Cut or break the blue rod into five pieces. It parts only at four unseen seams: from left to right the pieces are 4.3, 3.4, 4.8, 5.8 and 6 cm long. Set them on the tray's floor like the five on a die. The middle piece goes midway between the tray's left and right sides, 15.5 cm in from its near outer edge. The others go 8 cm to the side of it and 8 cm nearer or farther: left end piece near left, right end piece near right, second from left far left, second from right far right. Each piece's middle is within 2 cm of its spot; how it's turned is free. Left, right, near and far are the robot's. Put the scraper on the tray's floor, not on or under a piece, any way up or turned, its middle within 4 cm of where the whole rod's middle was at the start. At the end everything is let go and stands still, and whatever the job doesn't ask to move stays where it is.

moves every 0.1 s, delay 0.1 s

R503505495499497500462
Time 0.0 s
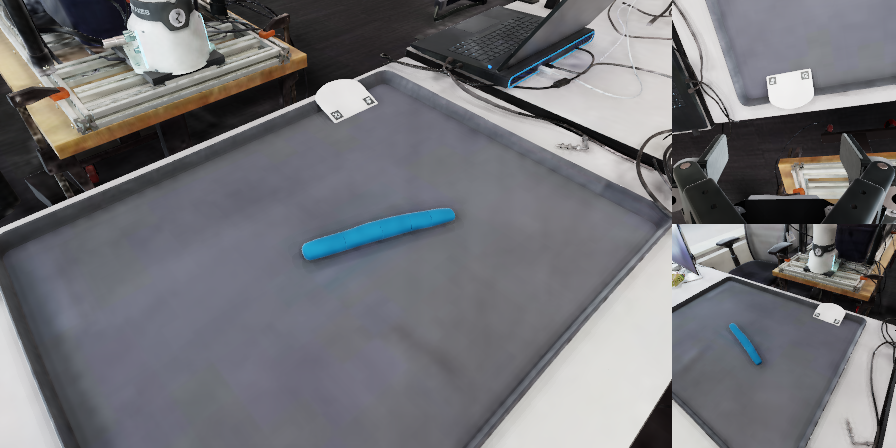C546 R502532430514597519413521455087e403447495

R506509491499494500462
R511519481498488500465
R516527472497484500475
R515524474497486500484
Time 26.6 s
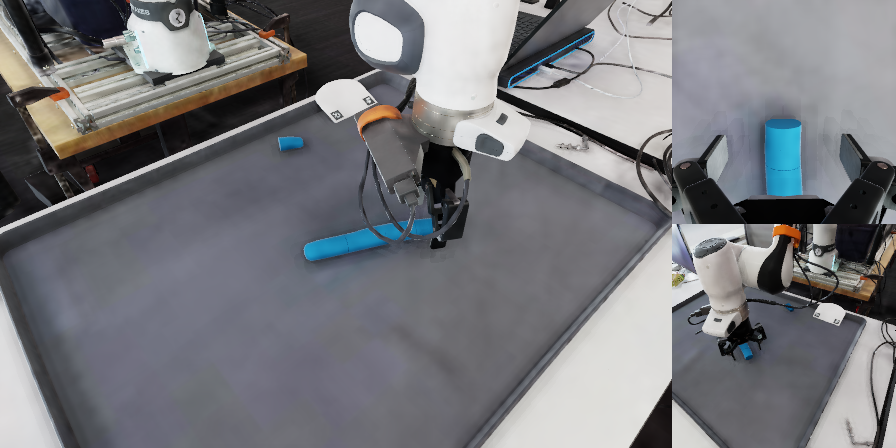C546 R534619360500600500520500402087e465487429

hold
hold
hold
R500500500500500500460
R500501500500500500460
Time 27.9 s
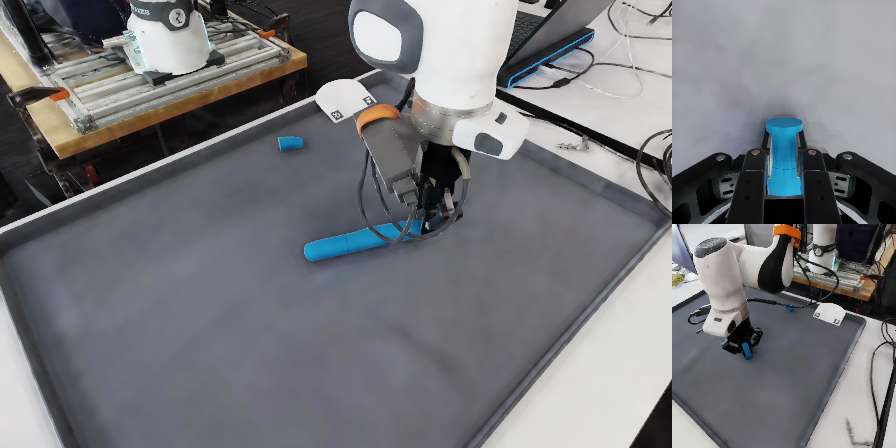C546 R534619360500600500520500402019e465487430

R501498499497500498481
R501495499493500496481
R500494499487501493490
R499493501482501493490
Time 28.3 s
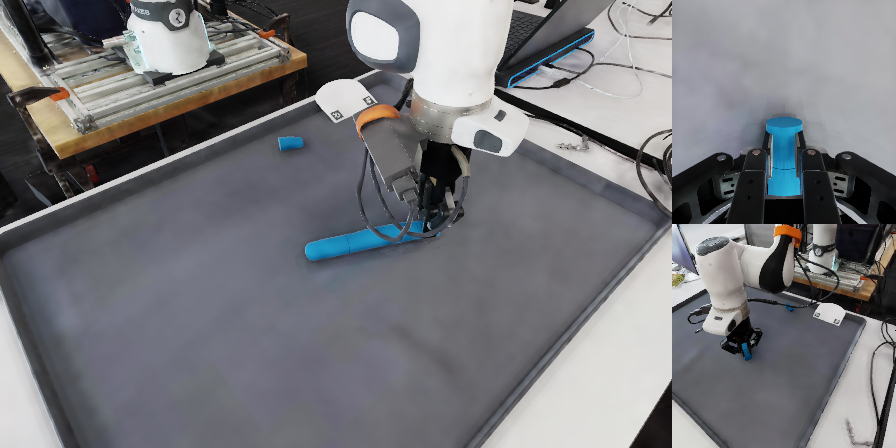C546 R535618359503600496520496402019e465486430

R496492503478501493490
R495491504476501493490
R495490505477503491490
R495490504479506490490
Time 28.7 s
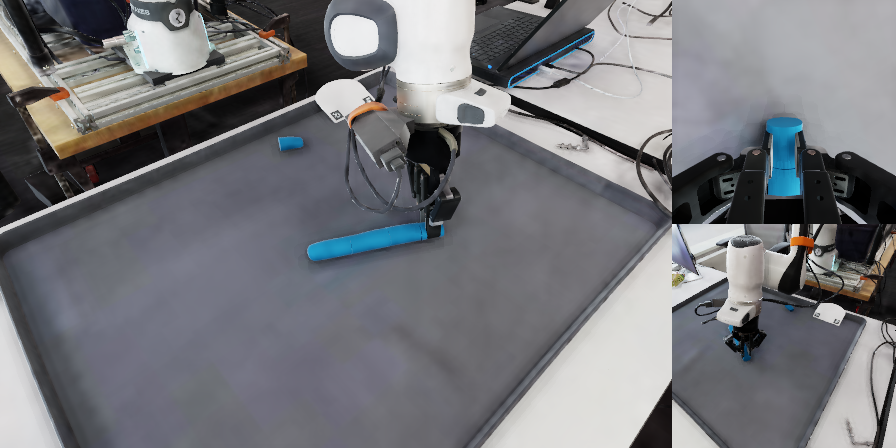C546 R536618358511596474518473406019e467482436

R495491503487510486490
R496493502494513484490
R496496498500514482490
R495497495503516481490
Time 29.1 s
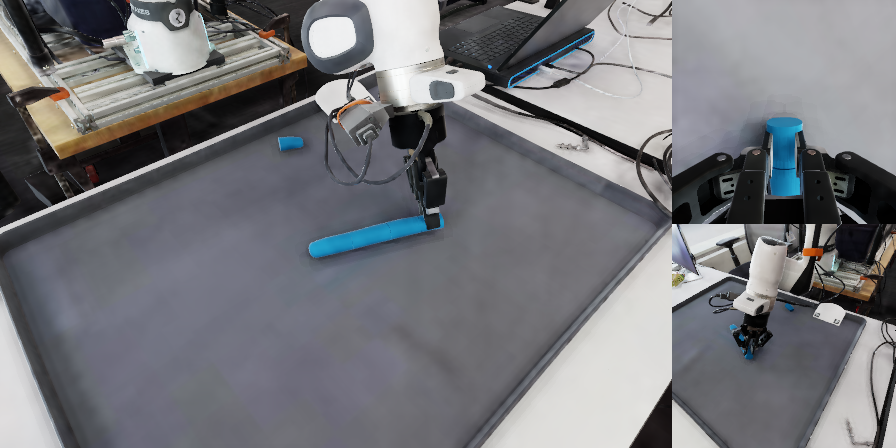C546 R537616360522589460505458409019e472481443

R495498496504515483490
R494499497504513486490
R495500498502509491490
R497499498501506495490
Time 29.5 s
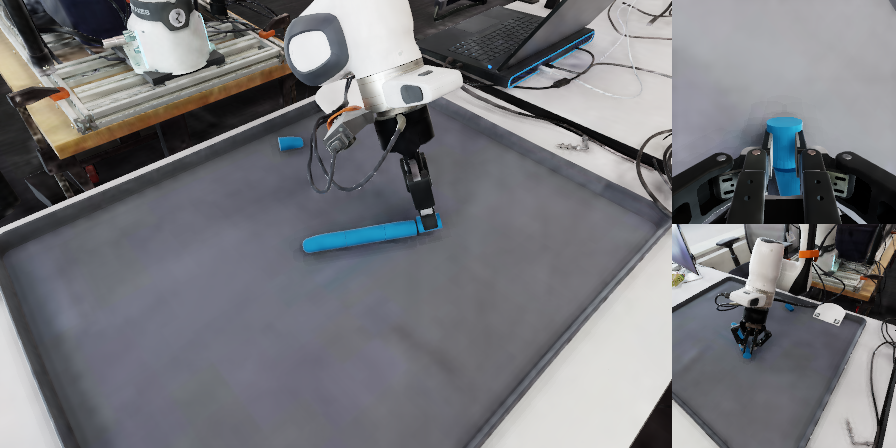C546 R536616360531586460489461409019e469481439

R503493500502502499490
R509487501502500501490
R512480501503499503490
R513476500504497505490
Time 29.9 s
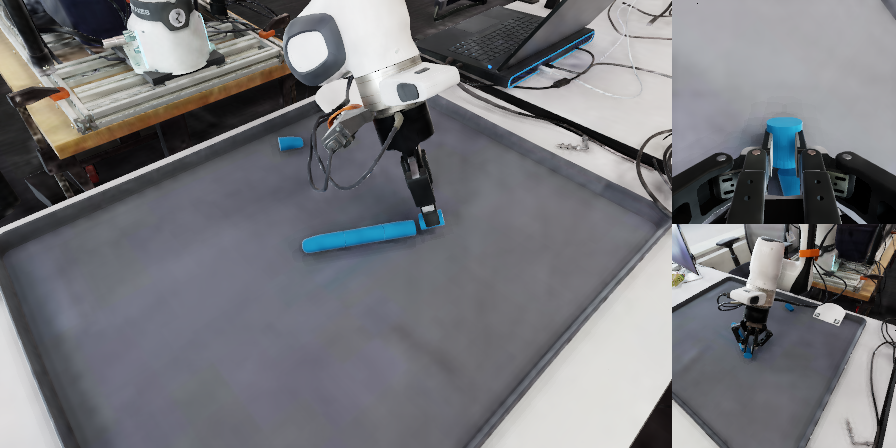C546 R537614361534585460485463408019e468481438

R509481498504497505490
R504487495502497504490
R499495493501498504490
R497500494500498503490
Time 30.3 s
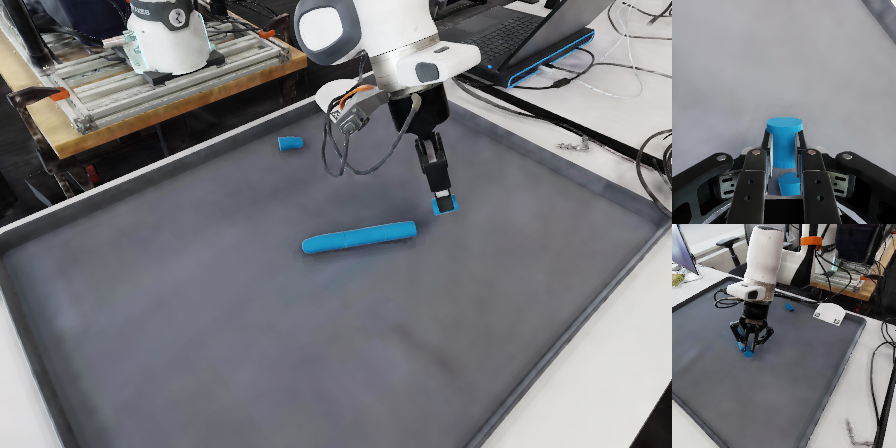C546 R541608362533587463486466407019e465477439

R498502495500498503490
R498502496500498503490
R499501495
R500500496
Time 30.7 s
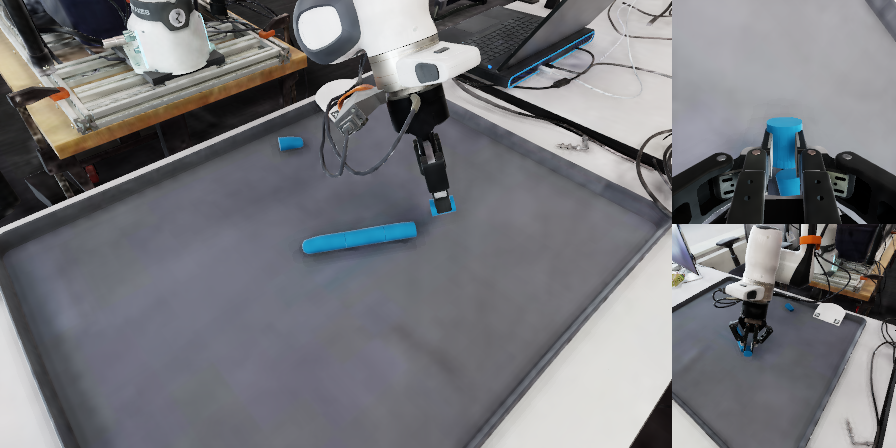C546 R540609361532588464488466407019e465477439

R501500497
R501501499
hold
hold
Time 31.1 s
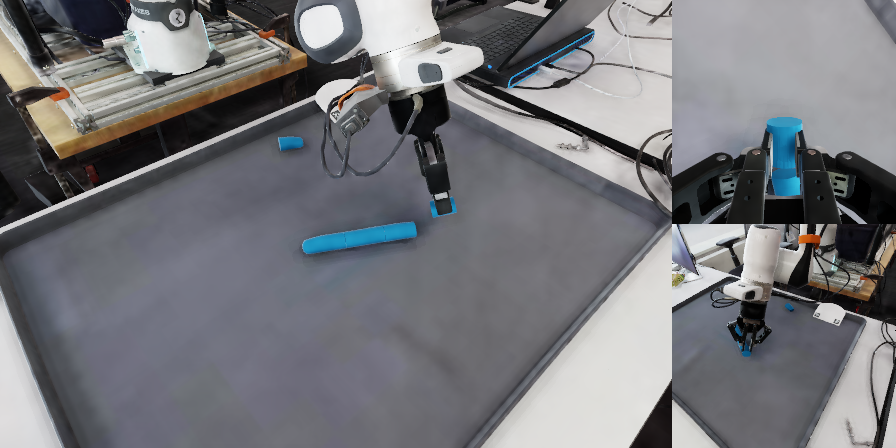C546 R540609361531588464489466407019e465477439

hold
hold
hold
hold
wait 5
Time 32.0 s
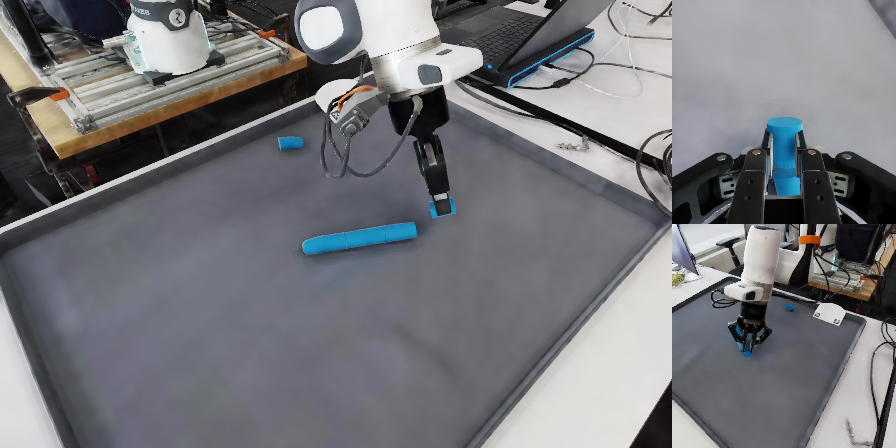C546 R540609361531588464489466407019e465477439

hold
hold
R497499502499499503490
R494499504499497506490
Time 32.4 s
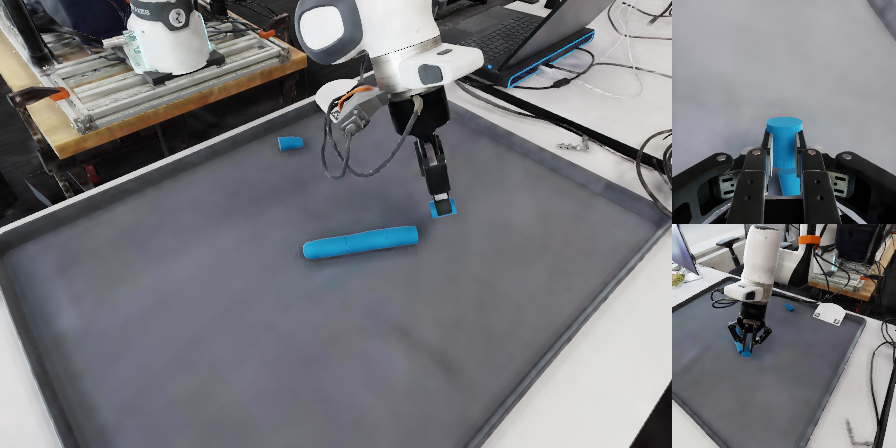C546 R540609361531588464489466407019e465477439

R487499509498494511490
R481497513497492515490
R476494517497490518490
R472491521497489520490
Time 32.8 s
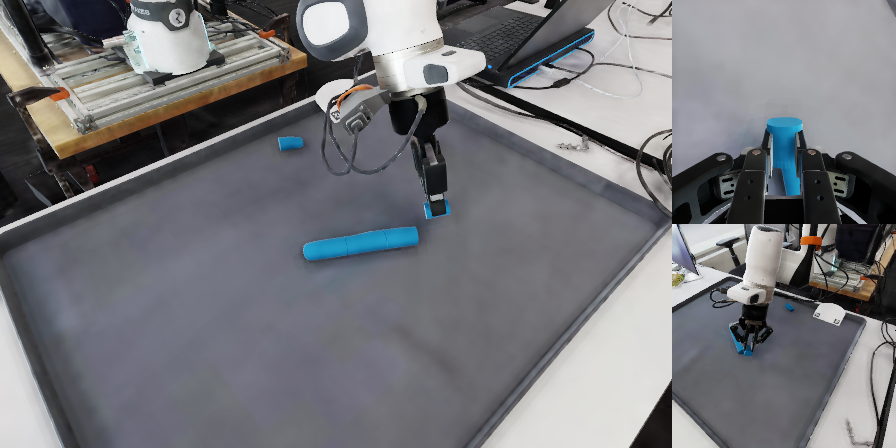C546 R538610362526590464496463407019e467477441

R463490528502489519490
R455490533506491518490
R458490529507493513490
R456489531512496509490
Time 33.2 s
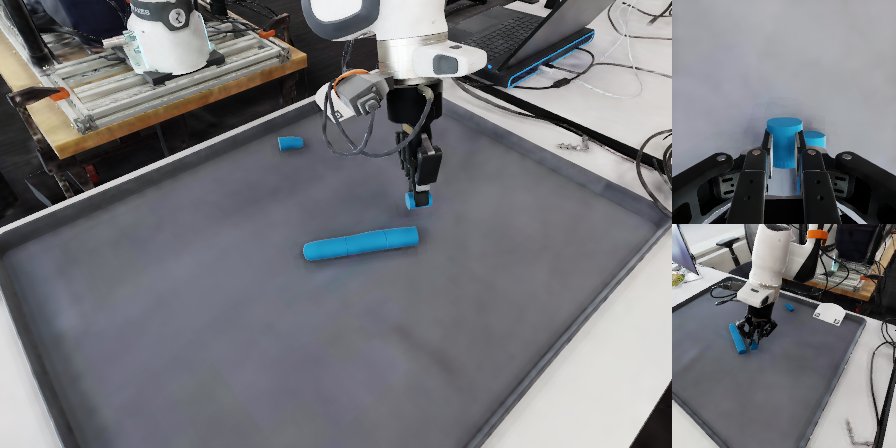C546 R532611367512593465513464408019e468474447

R455491535517497506490
R462491530516499503490
R460490532518499502490
R461491534519499502490
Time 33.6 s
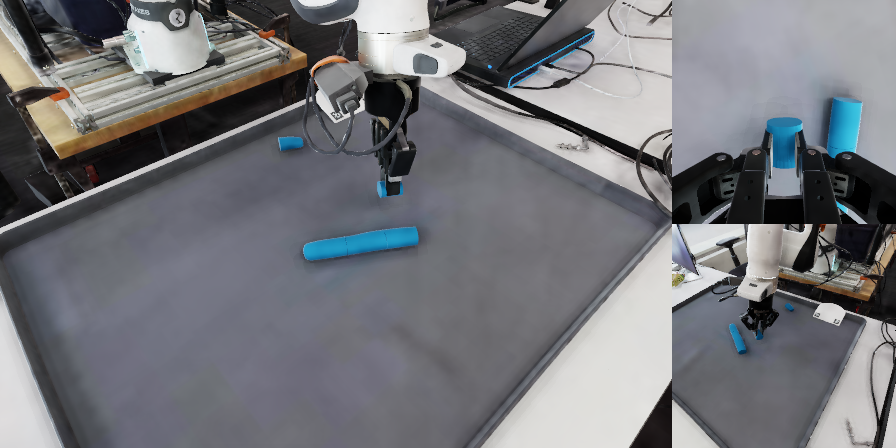C546 R521610373505598479519478404019e459468445

R467492534517499501490
R473499529513500501490
R478506526510500501490
R482511524509500501490
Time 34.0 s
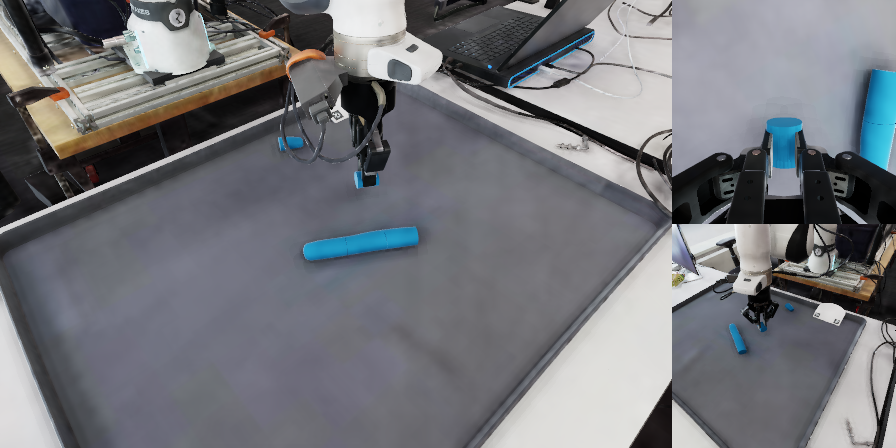C546 R513610378504600492520491402019e453465442

R485511522508500500490
R489511517506500500490
R492511513504500500490
R494511511503500500490
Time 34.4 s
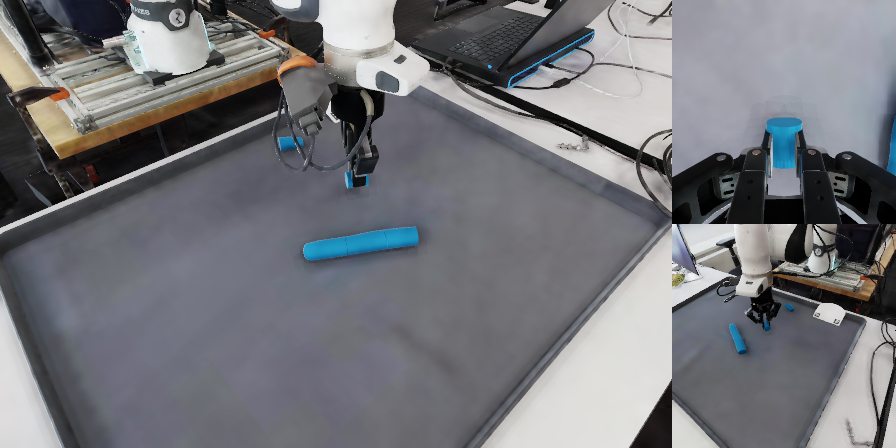C546 R509613382503600498521498402019e452465441

R496511509503501499490
R497510508
R499510506
R500507504
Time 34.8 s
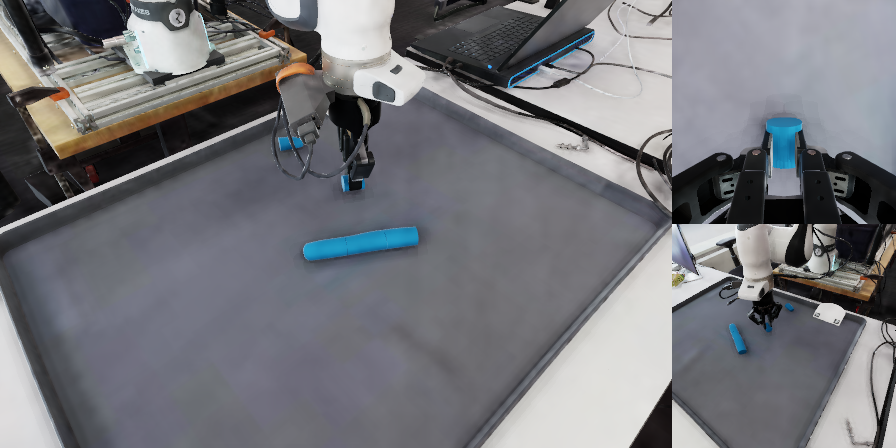C546 R508617384502600500521500402019e452466440

R501505504
R501502503
R501501503
R501501502
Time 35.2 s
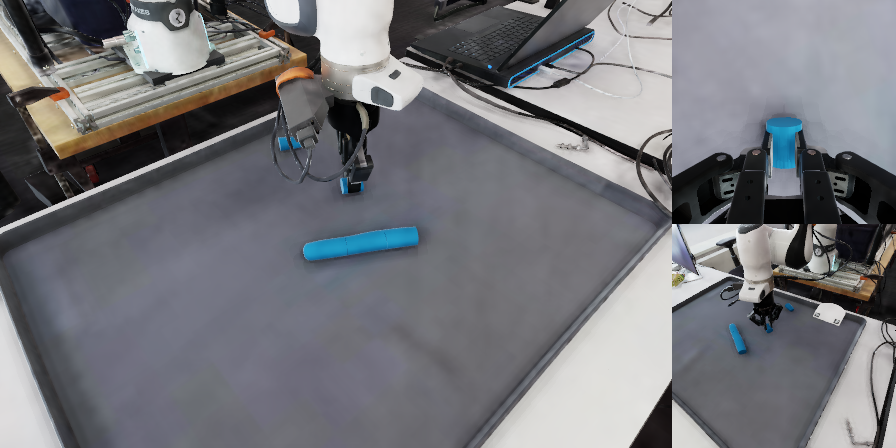C546 R508618384501600500521500402019e453467439

R501501503
R500501503
R500501503
R499500503
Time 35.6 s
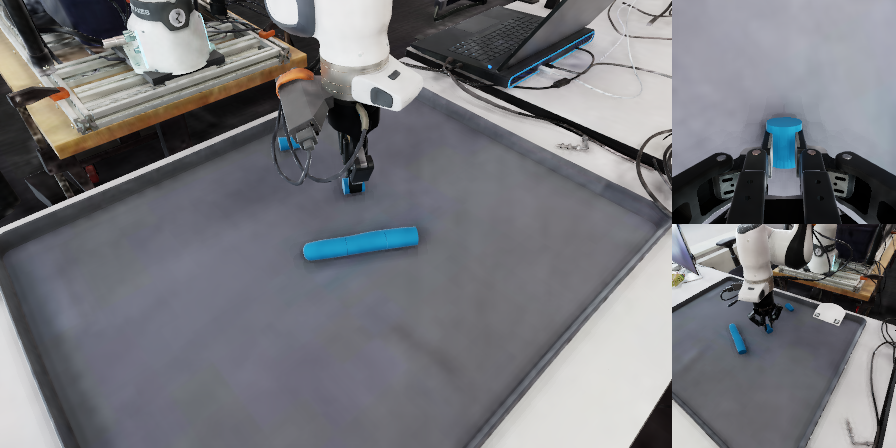C546 R509618384503600501520500402019e453467439

R498500502
R498499502
R498499501
R498499501
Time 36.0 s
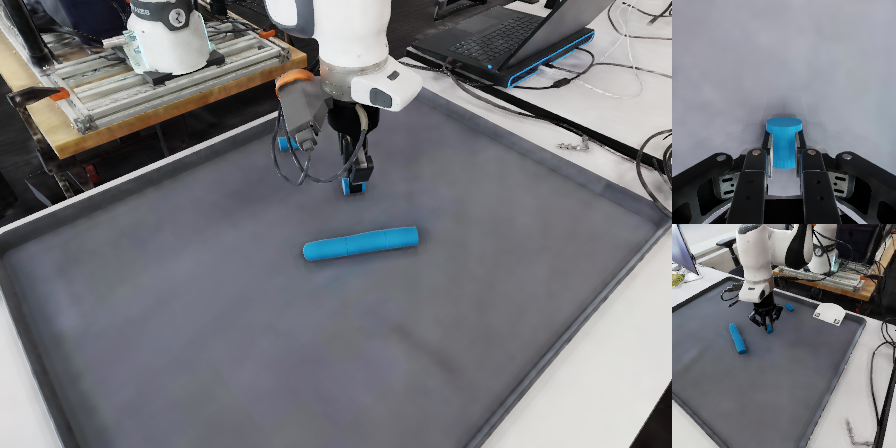C546 R509618384504600501520500402019e453467439

R499499501
R499498501
R499498501
R499498501
R499498501
R499498501
R499498501
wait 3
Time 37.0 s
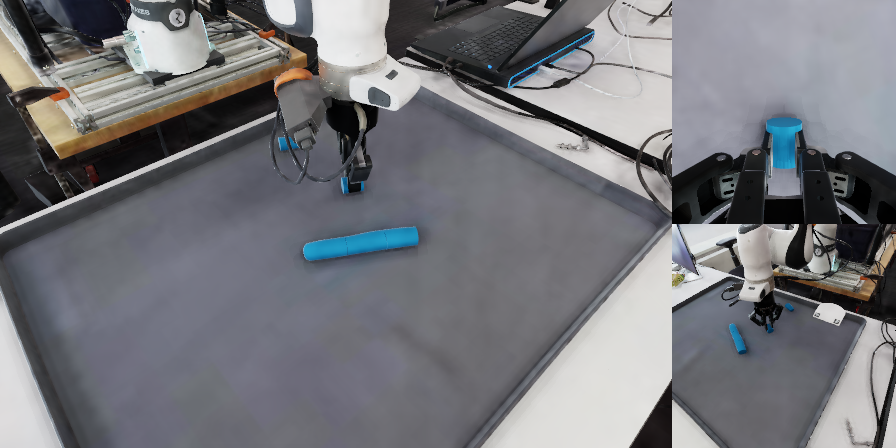C546 R508618385503600501520500402019e453467439

R501499499500500500540
R501499499500500500540
R500488499500500500540
R500477500500500500540
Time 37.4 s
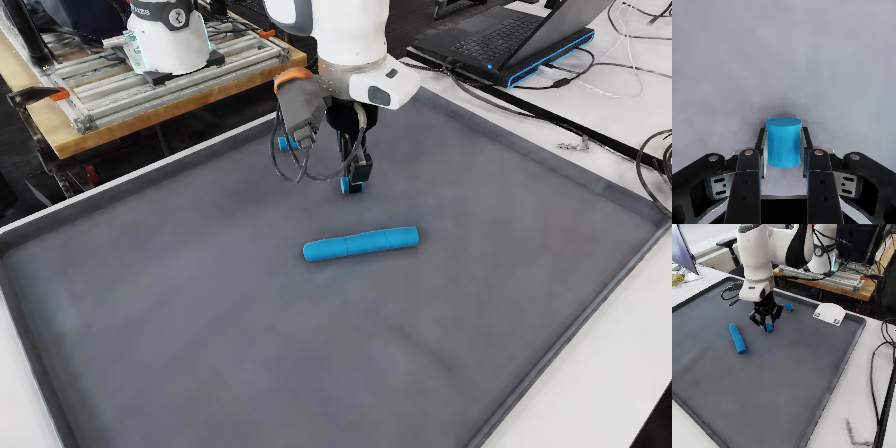C546 R508618385504600501520500402032e452466439

R506467489500500501540
R510460479501500502540
R516470467501500502534
R520483458501500503525
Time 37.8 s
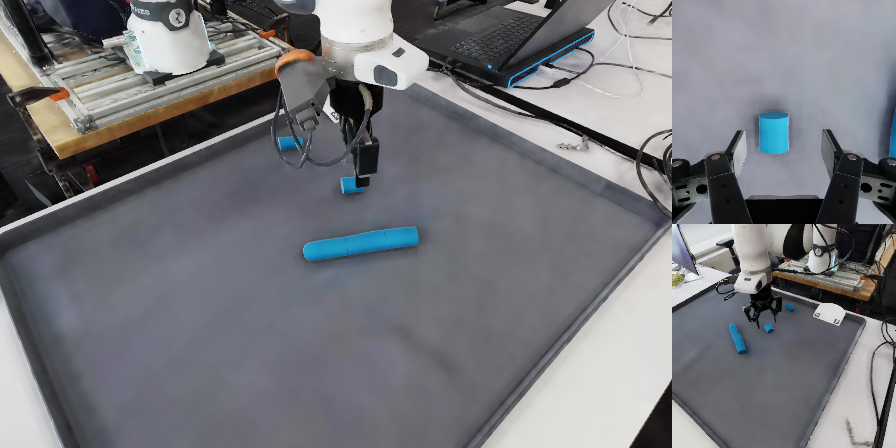C546 R510609382504600500520499402066e450464442

R522498453500500503516
R524508451500500504508
R525515448500500504500
R525517448500500505500
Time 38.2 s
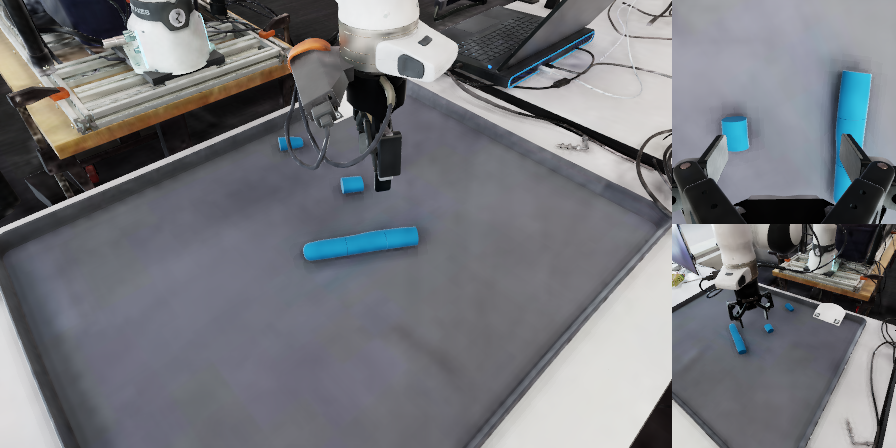C546 R516603371504600500519499402087e451466439

R519516458500499505500
R515522464500499504500
R511527471500499504500
R509529474500499504500
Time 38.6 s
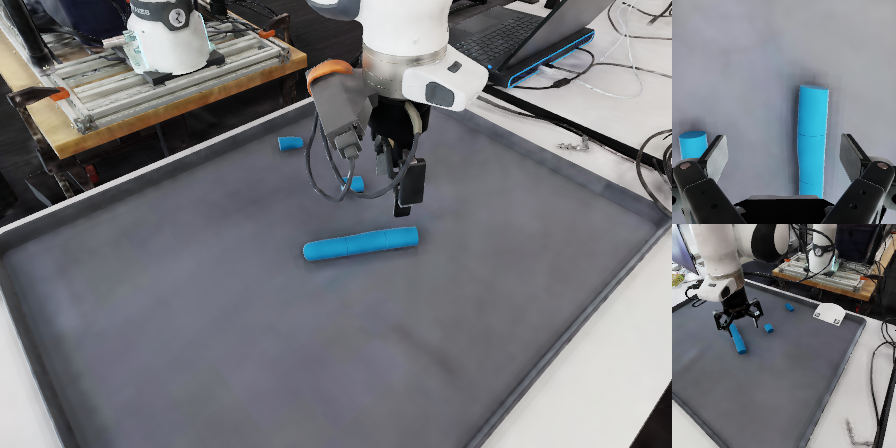C546 R521606361504600500518500402087e455473434

R508528477500499504500
R506526481499499504500
R503523484499499504500
R501521487499499504500
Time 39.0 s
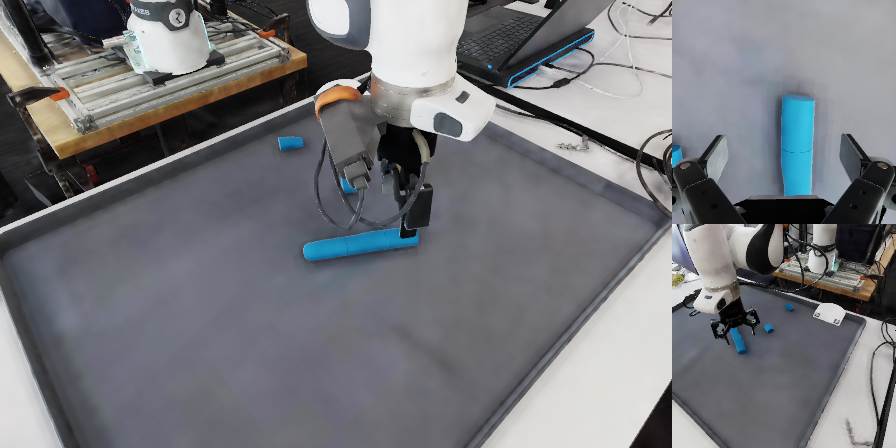C546 R523611358503600501518500402087e457478430

R501519489499499504500
R501518489499499503500
R501518490499499503500
R501517490498499503500
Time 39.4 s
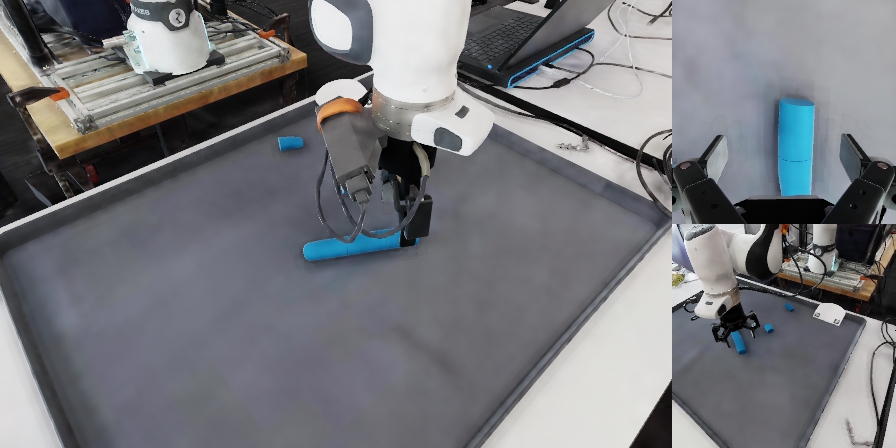C546 R523615357502600502518501402087e458480429

R501515490498499503500
R501512489498499503500
R502510489498499502500
R502509489498499502500
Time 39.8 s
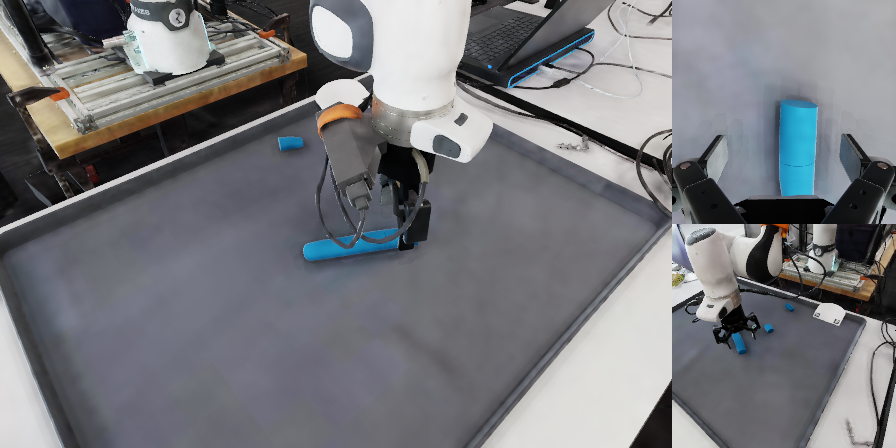C546 R523616358502600502518502402087e459482428

R501509489498499502500
R501509489498499502500
R501509491
R501507494
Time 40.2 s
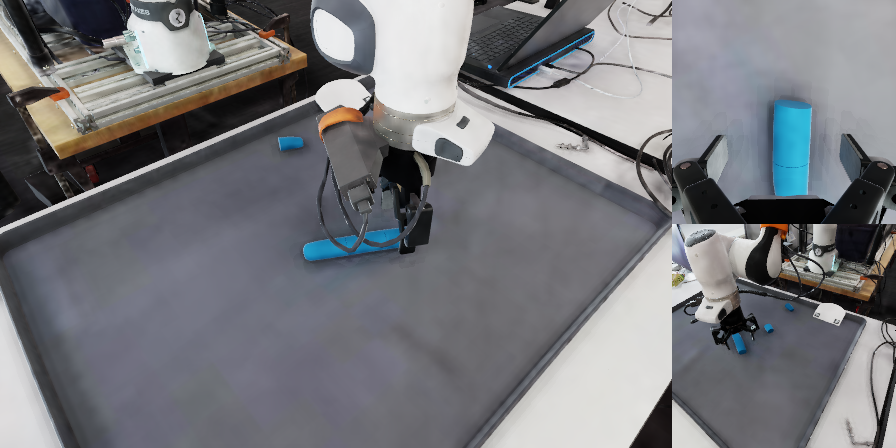C546 R523617356501600501519501402087e459483428

R501504497
hold
R501498500
R500497501
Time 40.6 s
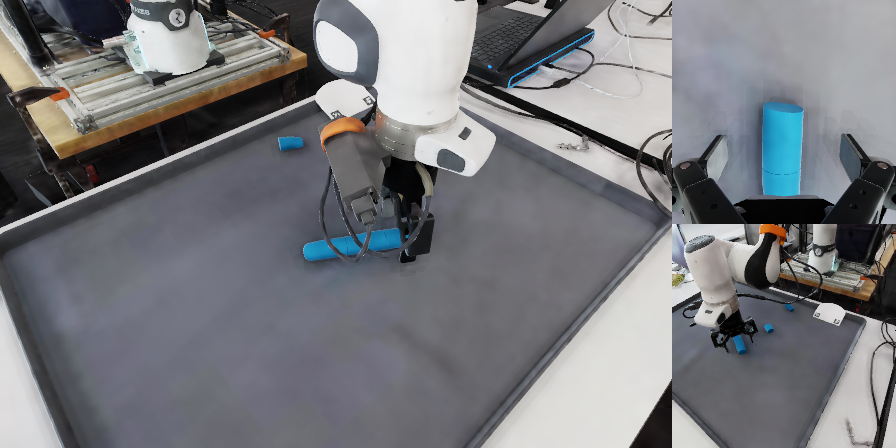C546 R523619354501600500520500402087e460485426

R499497502
R499498503
R498498503
R498498503
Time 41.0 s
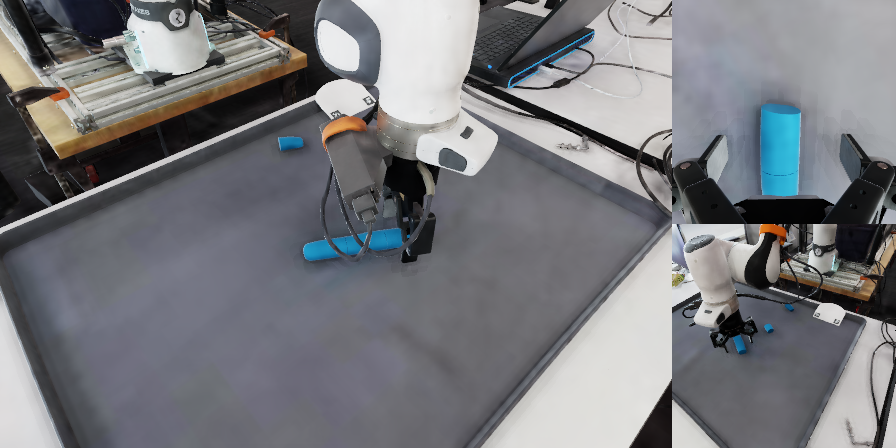C546 R524619354501600500519500402087e460485427

R498498502
R497498502
R498498502
R498498502
R498498502
R499498502
R499499502
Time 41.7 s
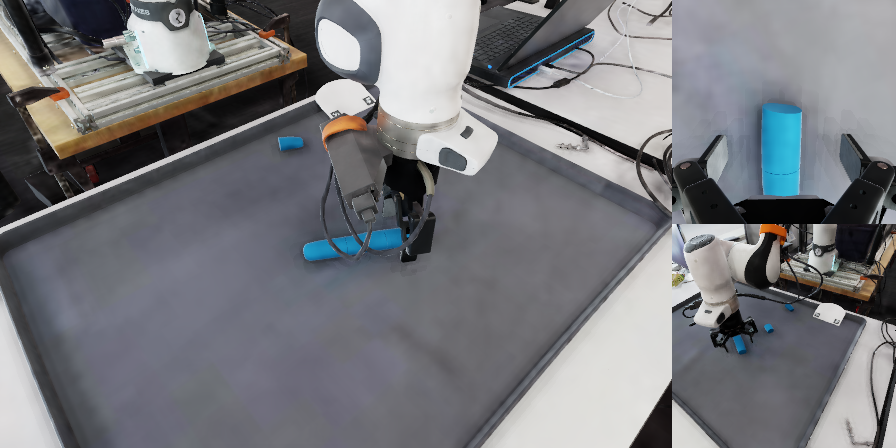C546 R524619354500600500519500402087e460485427

R499500502
R499500502
R499500502
hold
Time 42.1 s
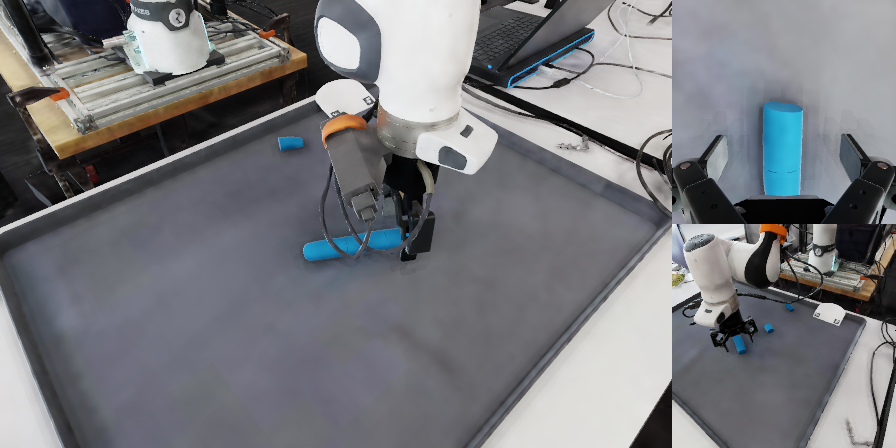C546 R523619355500600500519500402087e460485427

hold
hold
R501501500500500500460
R501501499500500500460
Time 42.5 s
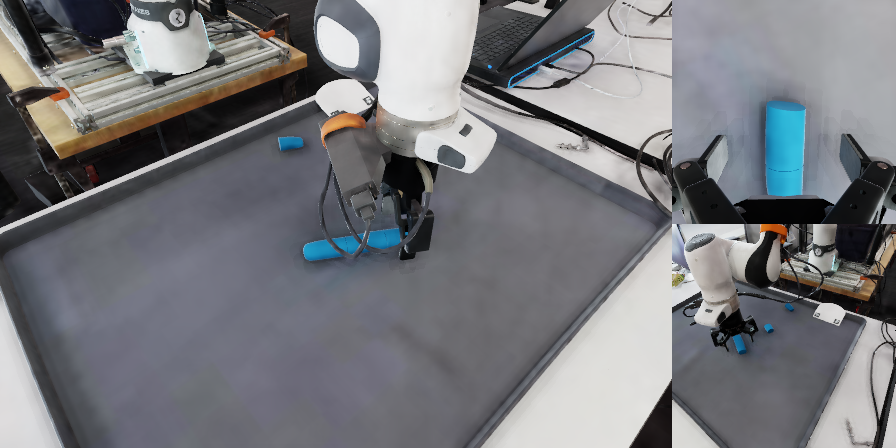C546 R523619355500600501519501402086e460484427

R501501499500500500460
R500501499500500500460
R500501499500500500460
R500501499500500500460
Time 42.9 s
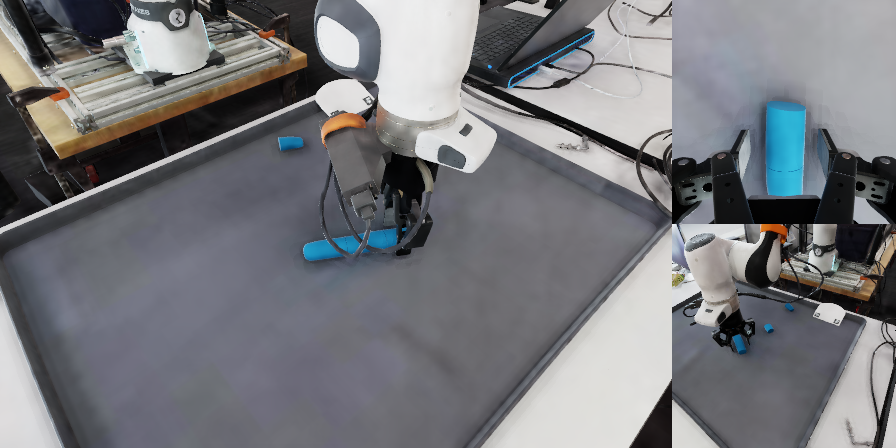C546 R523619355500600501519501402052e460484427

R500501499500500500460
R500501499500500500462
R500501499500500500471
R501501499500500500479
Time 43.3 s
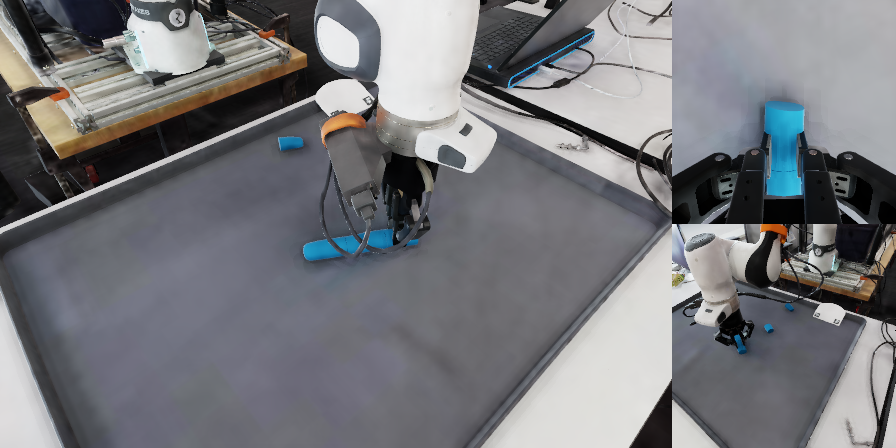C546 R523619355500600500519501402021e460484427

R501499499496501497479
R501496499493501495479
R501494498486501492490
R501493498480501490490
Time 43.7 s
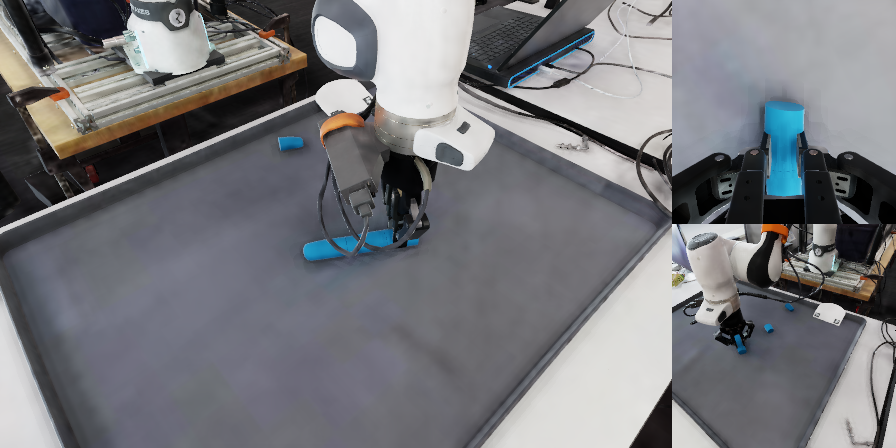C546 R524618355502600497518497402021e460483428

R500493499476501490490
R499492503474501491490
R498491503474501490490
R498491503474502490490
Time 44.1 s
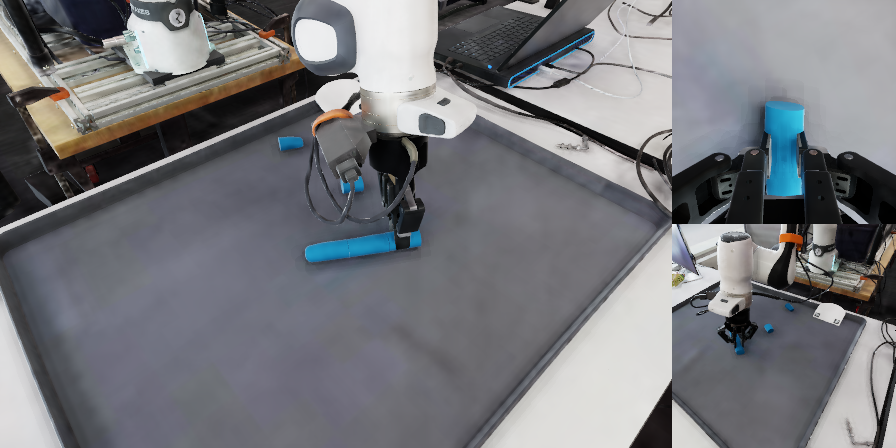C546 R524618353510596474516472405021e463480434

R499492503482507486490
R500494502490511483490
R500497499497514479490
R497498495501516478490
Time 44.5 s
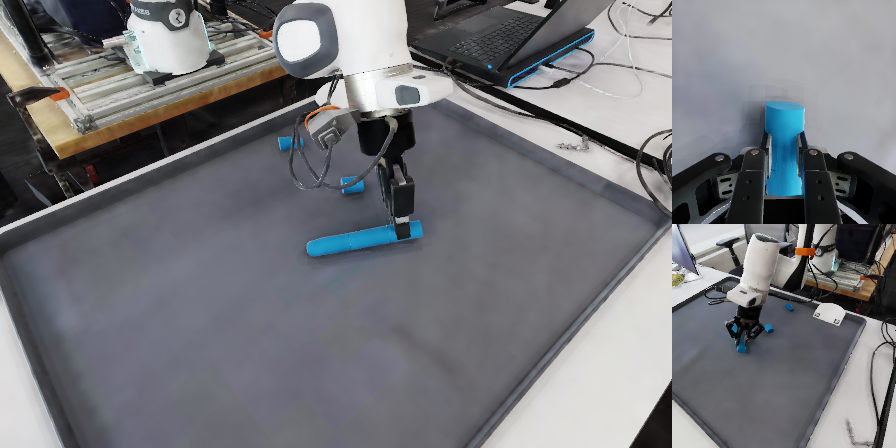C546 R525616355519588457508455411021e471480443

R497501496503517477490
R497503499504517478490
R497505502504515481490
R497507503504513484490
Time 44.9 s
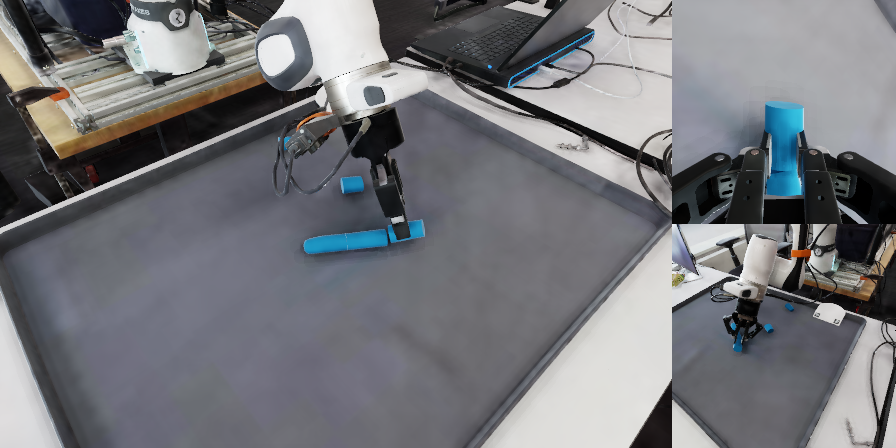C546 R525614353532583454483457411021e467481437

R497506502503509490490
R496505499501506494490
R503496498501503497490
R510487499501500499490
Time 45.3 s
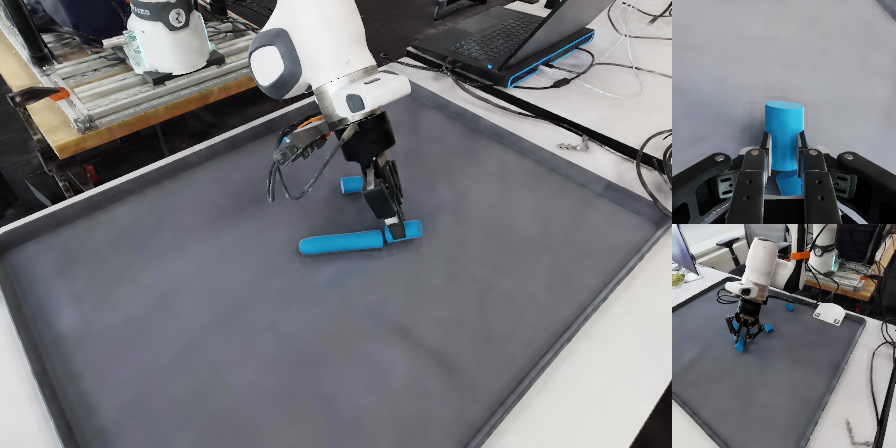C546 R525615355536581454473462412021e465481434

R514480500502498501490
R516475499503497502490
R511478497503497502490
R506484496501497502490
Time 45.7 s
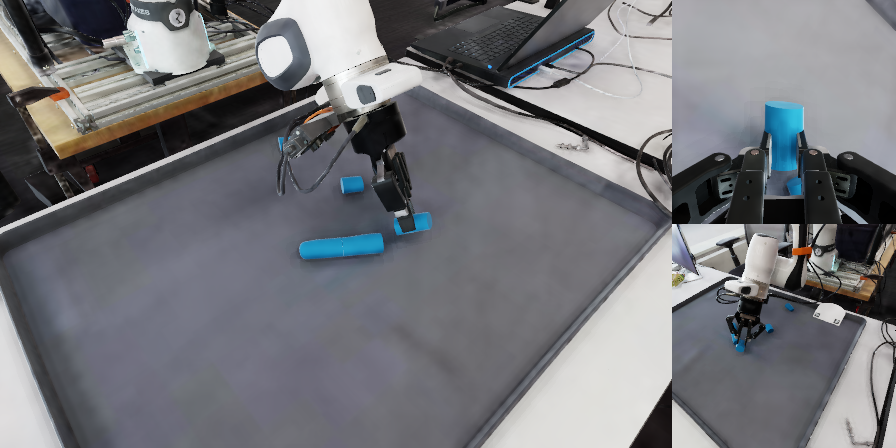C546 R529612356536582456474464410021e464479435

R500491495
R499497496
R499499497
R499499497
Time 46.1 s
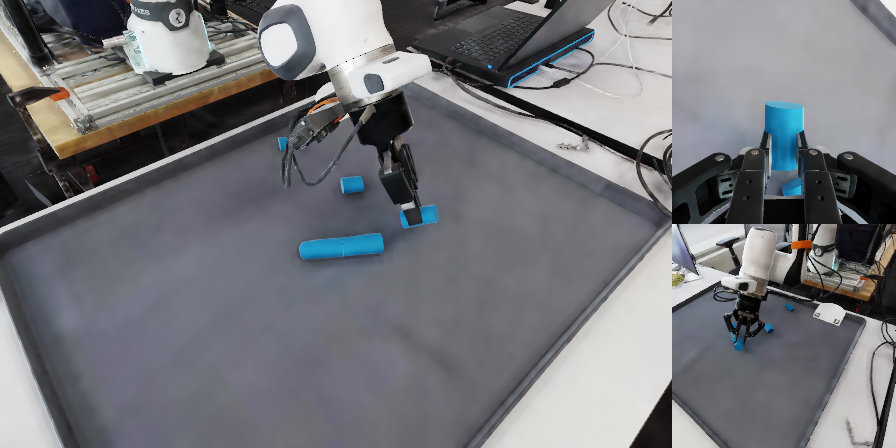C546 R530609356536583457474465410021e462477435

R499499496
R500498497
R501498497
R502498499
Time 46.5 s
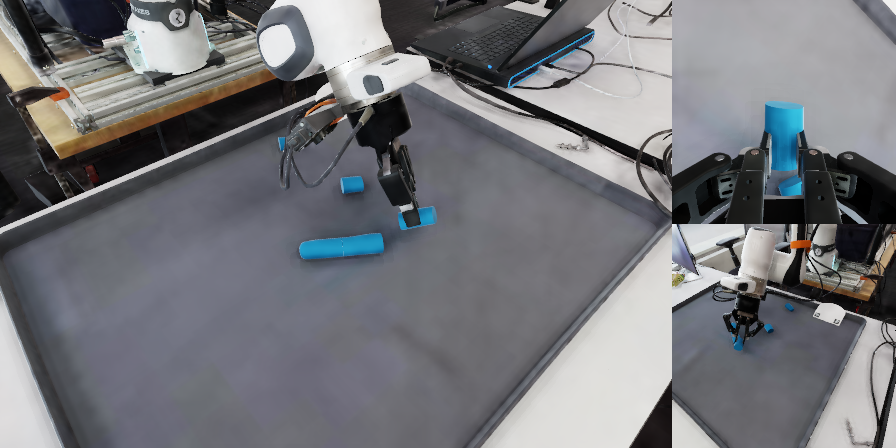C546 R529609355536583458476464410021e461477435

R502499500
hold
hold
hold
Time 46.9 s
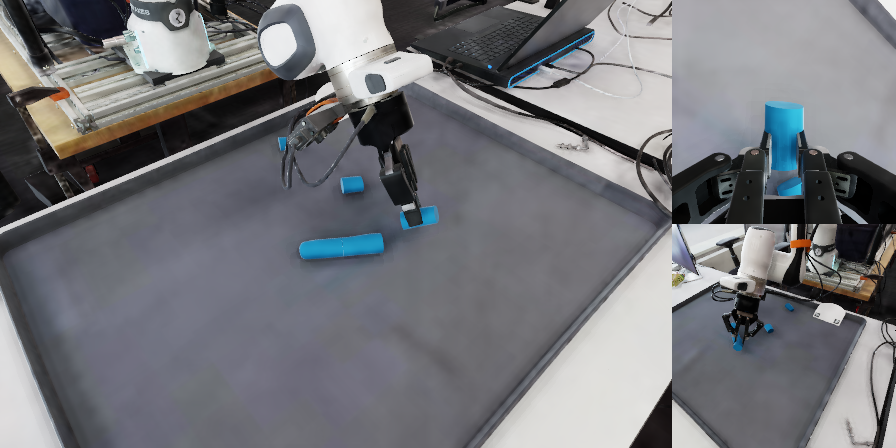C546 R529609355536583458477464410021e461477435

hold
R488499507503498502490
R477498513505496504490
R465496520507494507490
R455494525508492508490
R452493530509492509490
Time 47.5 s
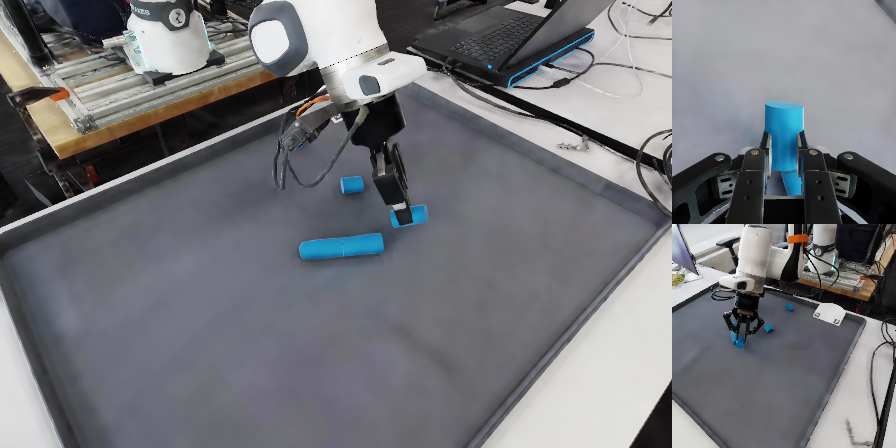C546 R525609357534587463482468407021e456474433

R451494534509491509490
R451495535509491509490
R452496536509491509490
R464497529506493506490
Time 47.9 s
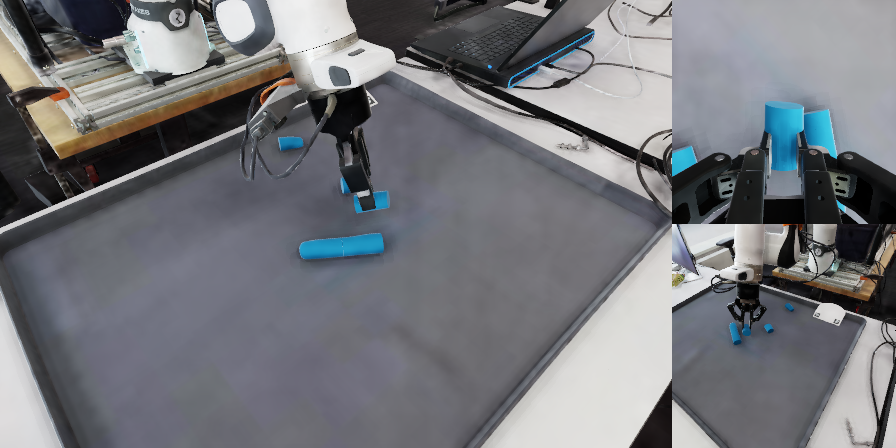C546 R512609364528593475493476403021e443468431

R464497528506493506490
R463498530507493507490
R458499533508492508490
R466498525506494506490
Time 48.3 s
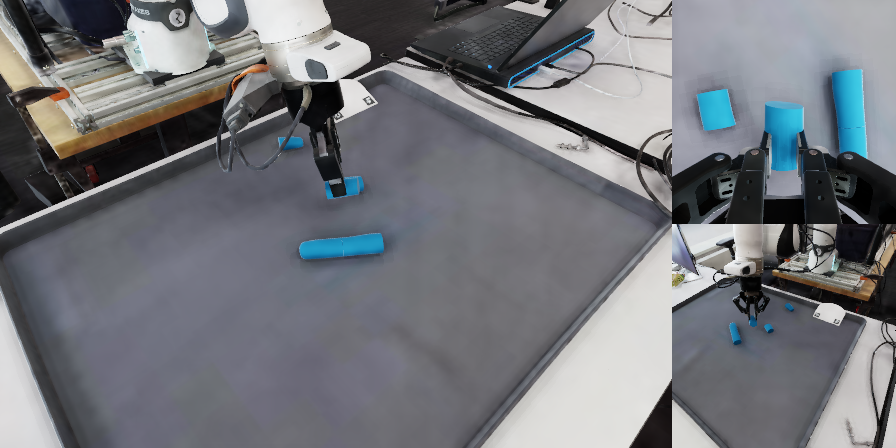C546 R501608371523596484502483401021e433463432

R465498525506494506490
R463498527507493507490
R460498530508493508490
R468498525506495506490
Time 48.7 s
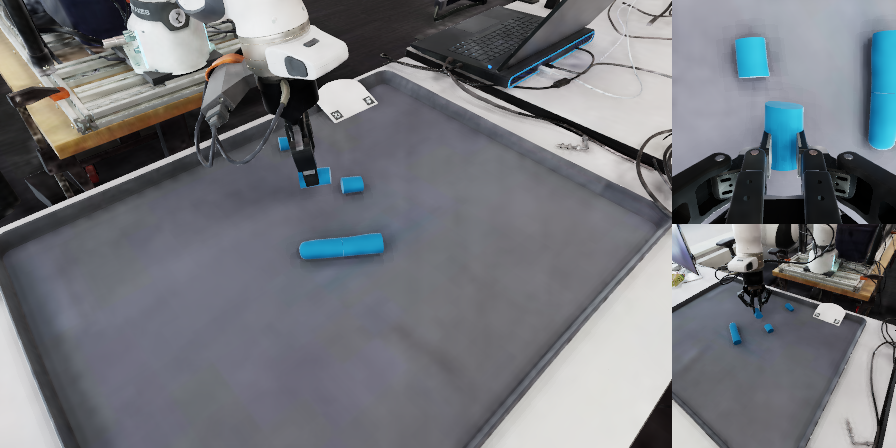C546 R491608378516598493511491401021e427460434

R473504522505496505490
R478510520504497504490
R481513519504498503490
R483514516504498503490
